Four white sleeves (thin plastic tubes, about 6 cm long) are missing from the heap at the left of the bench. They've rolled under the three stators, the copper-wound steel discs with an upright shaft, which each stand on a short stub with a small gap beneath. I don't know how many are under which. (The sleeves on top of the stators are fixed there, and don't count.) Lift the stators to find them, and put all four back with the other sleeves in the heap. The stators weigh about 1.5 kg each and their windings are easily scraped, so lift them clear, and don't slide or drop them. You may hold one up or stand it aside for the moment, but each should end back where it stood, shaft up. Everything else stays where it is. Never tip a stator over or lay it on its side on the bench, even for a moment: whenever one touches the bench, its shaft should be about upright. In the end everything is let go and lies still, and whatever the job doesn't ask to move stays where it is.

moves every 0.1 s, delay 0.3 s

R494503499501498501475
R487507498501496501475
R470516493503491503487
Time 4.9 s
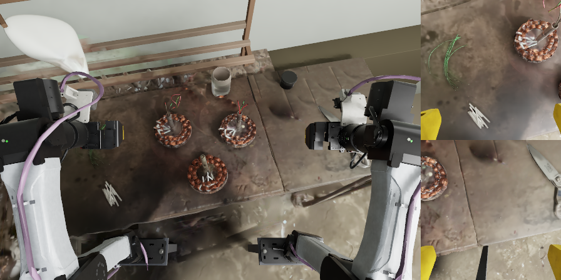C566 R578645317501589546600499501094 L431645319500588548600500500094

R454522490505486504500
R440527488508482506500
R434528490510480508500
R431529493511480509500
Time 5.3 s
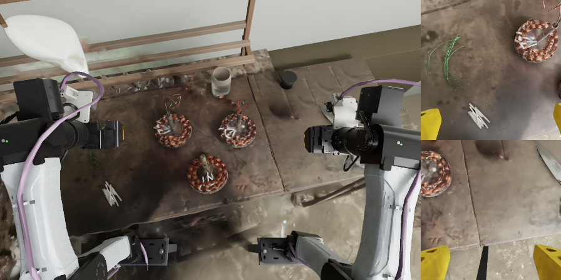C566 R573650316497589545600499507070 L431645319500588548600500500094

R430529496511481510500
R429528498511481510500
R429527498511482510500
R429526498512482510500
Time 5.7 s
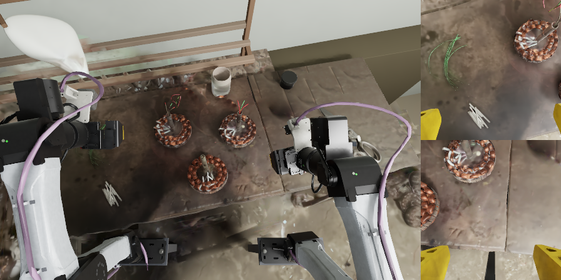C566 R552662310481586547595503532070 L431645319500588548600500500094

R429525499512483511500
R433522500512484511500
R436519502511485511500
R450512504510489510500
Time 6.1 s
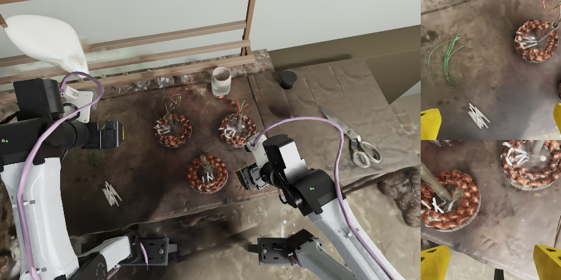C566 R529676305463582544582506556070 L431645319500588548600500500094

R462505506508493509500
R477496507507497508500
R486494507505499506500
R493496504503500504500
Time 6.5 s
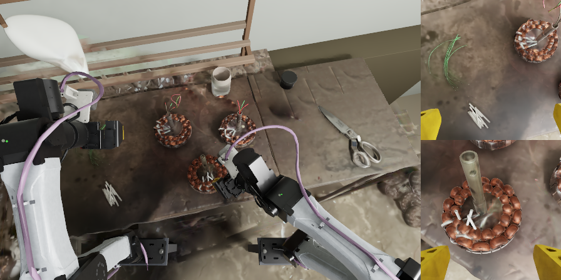C566 R512686303451577542571507571070 L431645319500588548600500500094

R496499502
R497500500
R497501500
R498500500
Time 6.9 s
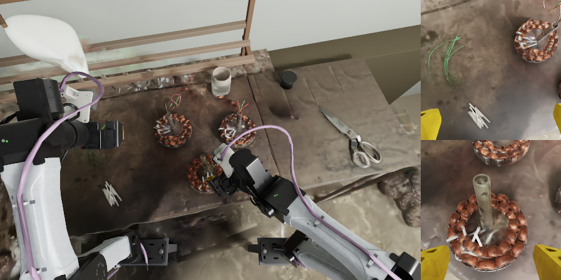C566 R509684305447572545569507572070 L431645319500588548600500500094

hold
hold
hold
R496503502499500499486
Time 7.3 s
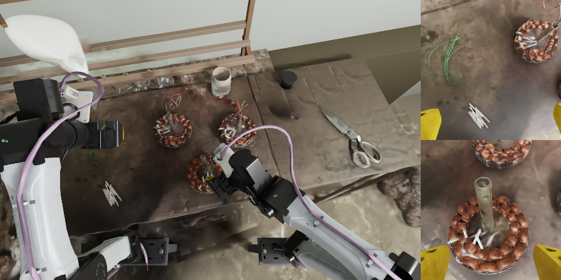C566 R508684306446571545569507572070 L431645319500588548600500500094

R492504504500500499486
R483507510500500499480
R475505516501500501487
R471502522502501502493
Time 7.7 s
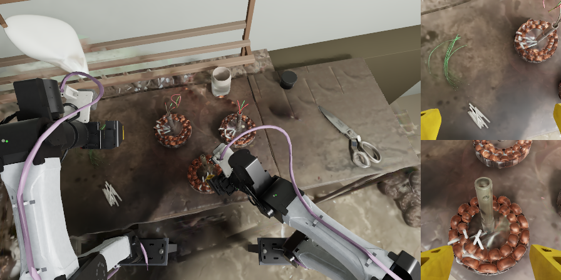C566 R507685306446572544569507572060 L431645319500588548600500500094

R469495525504501504500
R473489523505501505500
R478487520505501505500
R485487514504501504485
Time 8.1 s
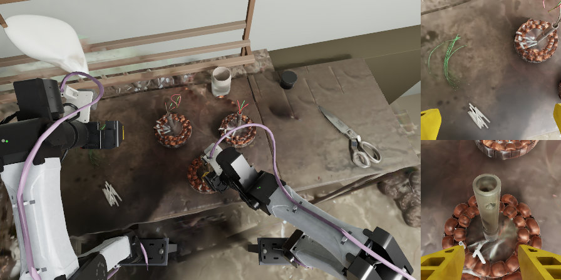C566 R502693308449576541569507572045 L431645319500588548600500500094

R490487510503500503485
R493487507503500503492
R494488507503500503500
R494488506502500502500
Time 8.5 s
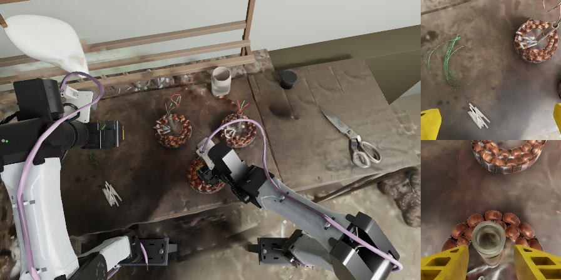C566 R497693313448574543569507572034 L431645319500588548600500500094

R495489506
R496491505502500501469
R499496502501500500469
R501500500500500500484
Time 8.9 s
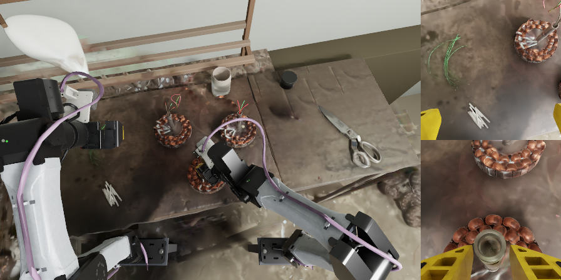C566 R496692314447572544569507572030 L431645319500588548600500500094

R501500500500500500484
R500500500500500500484
R494484505504500505490
R487468511508500510490
R487468511508500510490
R487469511508500510490
R487469511508500510490
R487469511508500510490
R487469511508500510490
R488469511508500510490
R488470511508500510490
R488470511508500509490
R488471510508500509490
R488471510508500509490
R489471510508500509490
R489472510508500509490
R489472510508500509490
R489473509507500509490
R489475508507500508490
R490478507506500508490
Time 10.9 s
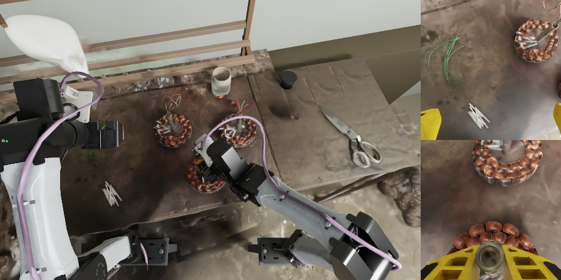C566 R495690315446571545569507572017 L431645319500588548600500500094

R492481506506500507490
R494484505505500506490
R495486504504500505490
R495488504504500505490
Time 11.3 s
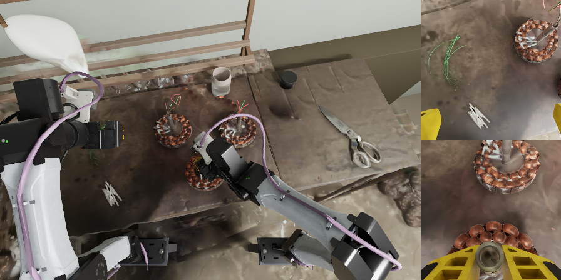C566 R494687316445569547569506572017 L431645319500588548600500500094

R494491504503500504490
R494492505503500504490
R494493505503500504490
R494493505503500504490
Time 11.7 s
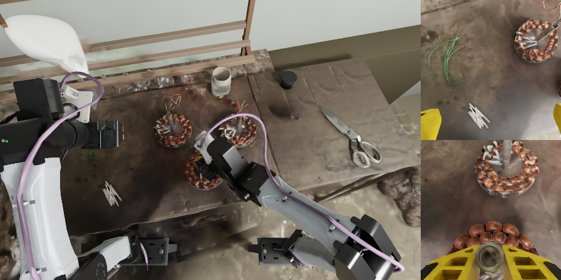C566 R494685316444567548569507572017 L431645319500588548600500500094

R495488504503500503490
R496483504502500503490
R498470502501500501490
R500458501500500500490
R510455503500503500490
R520459505500506500490
R521476504499506499490
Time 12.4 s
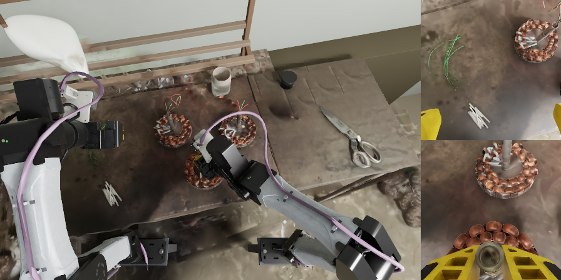C566 R494682316445569547569506572017 L431645319500588548600500500094

R521495504498506497490
R517508503497505496490
R511513501497503496490
R507510500498502498490
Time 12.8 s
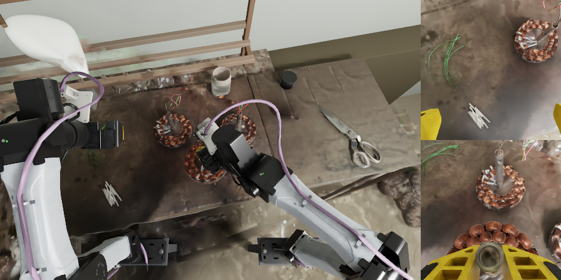C566 R497667317444565551572507569017 L431645319500588548600500500094

R503506501
R502504502
R502504502
R502504502
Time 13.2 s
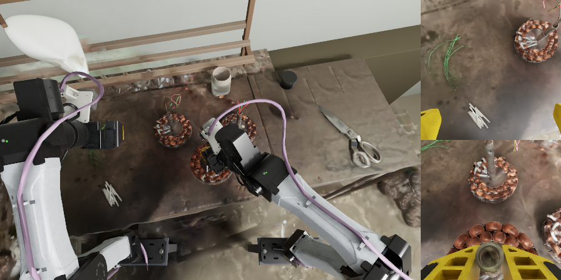C566 R500669317448569550574506567017 L431645319500588548600500500094

R502504502
R501505502
R501505502
R500504502
R498502502
R497498502
R496497503
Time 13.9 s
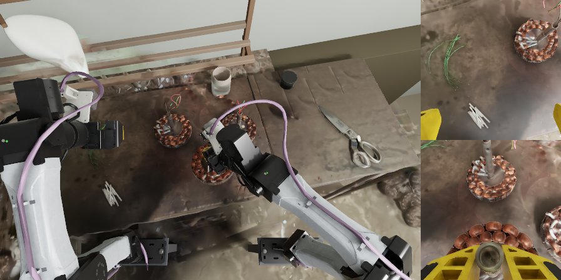C566 R501670317449569551574506567017 L431645319500588548600500500094

R496497503
R501497504501501501490 L505504500499500500460
R506497506501503501490 L510508499498500500460
R521496511501508501490 L524520498495499499460
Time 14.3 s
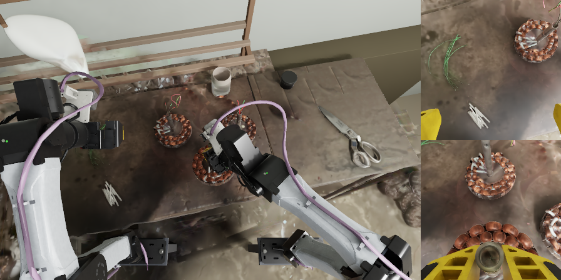C566 R502671317449570550575506566017 L431645319500588548600500500094

R535497514502512501490 L534528498493497499471
R549497517502516501490 L545535497492495500481
R557497519502518500490 L548538497492493500495
R559498521501519500490 L549540497492491500500
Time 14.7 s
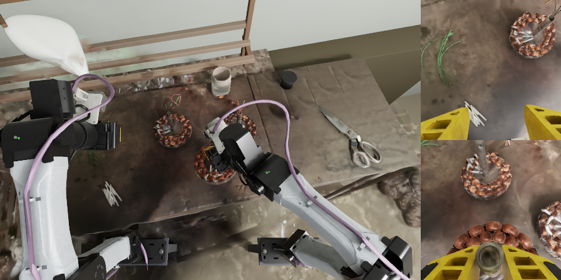C566 R505670319451570552577507563017 L437650319502590543600500497039

R558499521501519500490 L548541498492489500500
R556500520500518500490 L549543501492488500500
R555501519500517499490 L550546502490488500500
R549501517500515499490 L551547502490488500500
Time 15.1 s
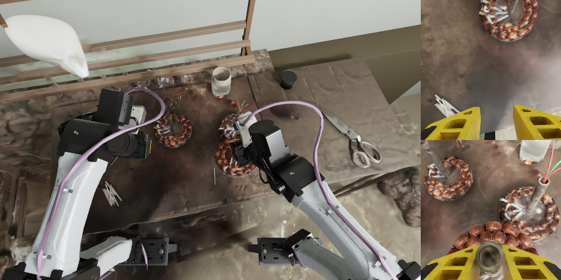C566 R524669324463568563589507546017 L455663316502595531600499494027

R544501515500513500490 L552546501490489500500
R529501510500508500490 L553546499490490499500
R518501507500504500490 L553547498490490499500
R505501504 L554548497489491499500
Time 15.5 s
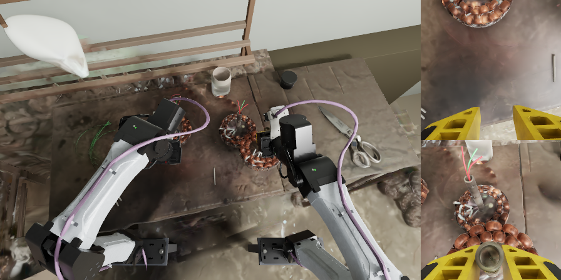C566 R544669330479569569597506523017 L473678314500598519600500498027

R498501502 L556548497488491498500
R495500502501497501490 L549545499491492497500
R495500502501497501490 L541543500495493497500
R495500502501497500490 L527532500498494497500
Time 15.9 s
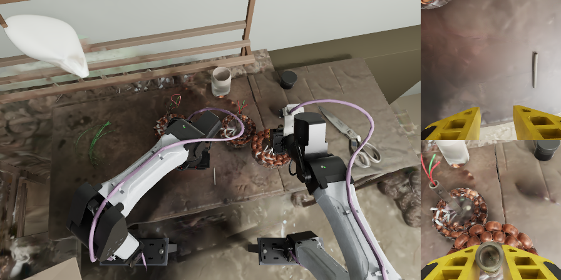C566 R552669331486569571599506514017 L491695313497600506600503503027

R496500502501497500490 L517524500499496498500
R496499502 L507514499499497499500
R497499503 L501509497498497500500
R498499503 L498506494498498501500
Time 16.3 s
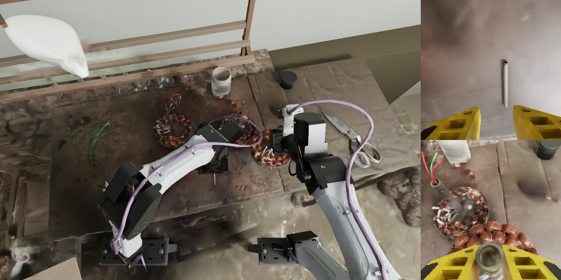C566 R552670331485569571599506515017 L503708313499600501600501507027

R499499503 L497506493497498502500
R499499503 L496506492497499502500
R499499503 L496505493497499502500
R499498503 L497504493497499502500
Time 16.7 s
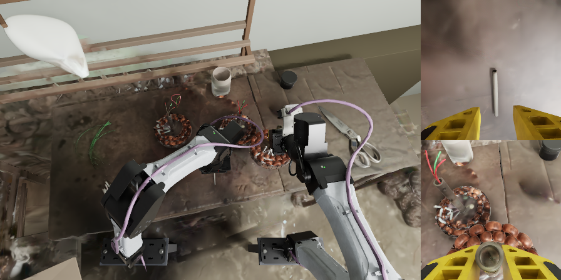C566 R551670331483569570598506517017 L505710314501600503600498508027

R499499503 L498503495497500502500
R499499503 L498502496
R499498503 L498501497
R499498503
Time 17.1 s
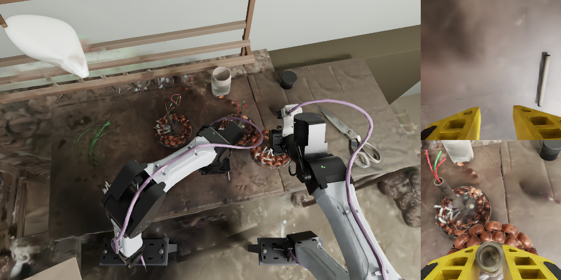C566 R551670331483569570598506517017 L505711313501600502600499509027

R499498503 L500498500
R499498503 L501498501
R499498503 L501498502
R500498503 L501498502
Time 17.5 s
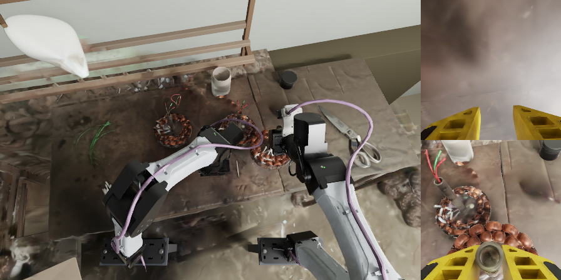C566 R551670331483569570598506517017 L504712312499600499600501509027

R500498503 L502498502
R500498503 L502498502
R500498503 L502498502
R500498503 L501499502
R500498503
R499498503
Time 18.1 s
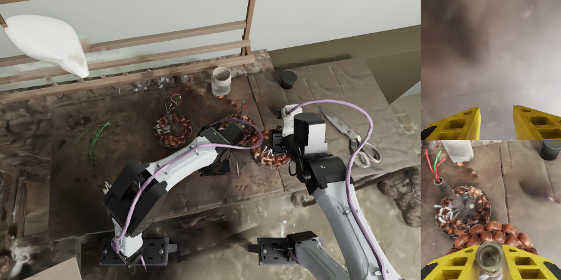C566 R551670331483569570598506517017 L504712312499600499600501509027

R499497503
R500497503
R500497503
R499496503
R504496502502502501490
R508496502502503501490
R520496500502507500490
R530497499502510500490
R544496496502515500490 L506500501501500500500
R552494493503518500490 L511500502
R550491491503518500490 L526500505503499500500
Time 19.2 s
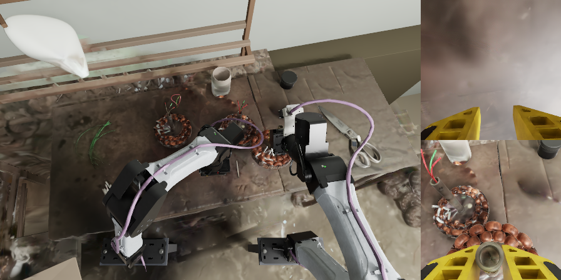C566 R553671331485570570599507515017 L504711312499600500600501509027

R544489491504516500490 L538500507505498501500
R530490493503510500490 L546500508506497502500
R519492495503507500490 L546500509506495503500
R508493496503503500490 L532500507505494503500
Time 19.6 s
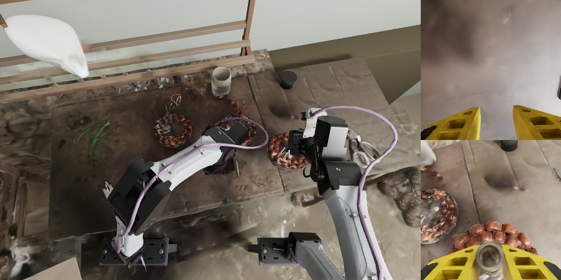C566 R569672330499571571600506495017 L510711313500600501600500508027

R502493497503501500490 L518501505504494504500
R501493497503500501490 L502501502502495504500
R501493497503500501490 L496501501502496504500
R500492497503500501490 L494501501501497504500
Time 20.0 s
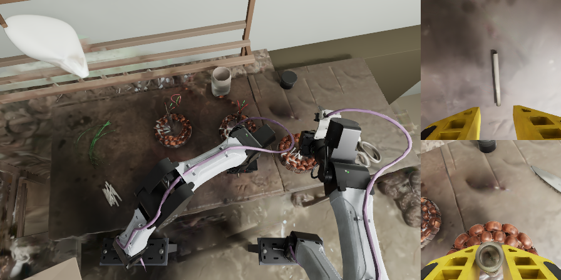C566 R576671328505571571599506487017 L527711315502600507600497508027

R499492497503500500490 L495501501501497503500
R500493498503500500490 L495501502501497503500
R500495500 L495502502501498502500
R500498501 L496502502
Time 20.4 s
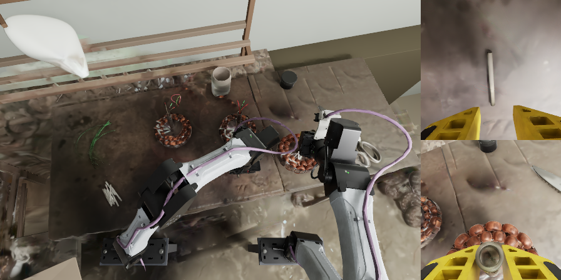C566 R575671328505570571599506487017 L528711315501600507600499510027

L498502501
L498502500
R501499502 L499502500
R501498502
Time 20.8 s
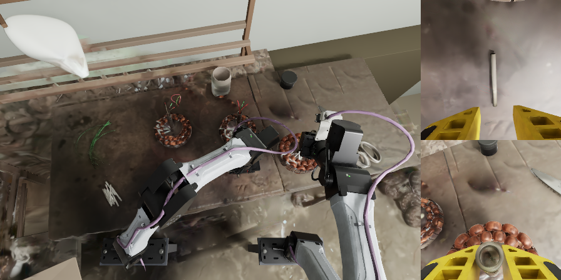C566 R575670327505569572599506488017 L527711315499600508599500511027

R501498502
R500498502
R500498502
R500498502
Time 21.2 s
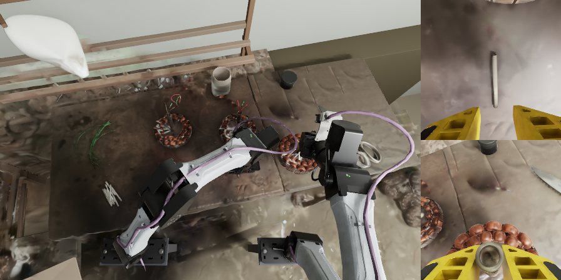C566 R575670327505569572599506487017 L527711316499600509599500511027

R500498502 L499504500500500500495
R500498502 L499506502500500500495
R500498502 L500506502
R500498502 L500507504
R500498502 L500508504
R500498502 L500508504
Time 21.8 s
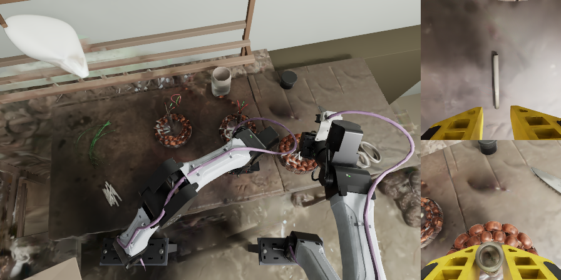C566 R575670327505569572599506487017 L527712315498600508599501511023

R500498502 L499508505
R500498502 L499509506
R500498502 L499508506
R500498502 L499509505
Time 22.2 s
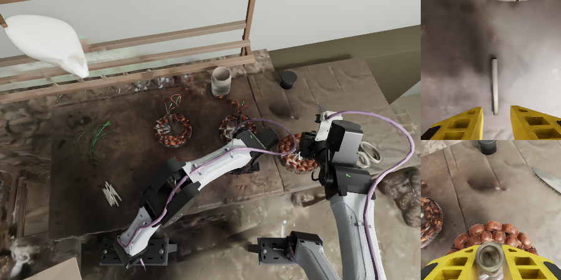C566 R575670327505569572599506487017 L527714316498600508599501512023

R500498502 L499509504500501500500
R500498502 L500508504
R500498502 L500509503
R500498502 L499509503
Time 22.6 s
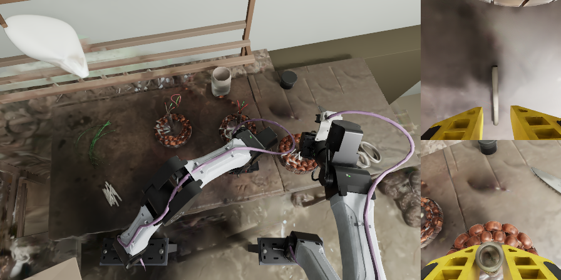C566 R575670327505569572599506487017 L527716317498600508599501512023

R500498502 L499508503
R500498502 L499509503
R500498502 L499509503
R501498502 L499509502
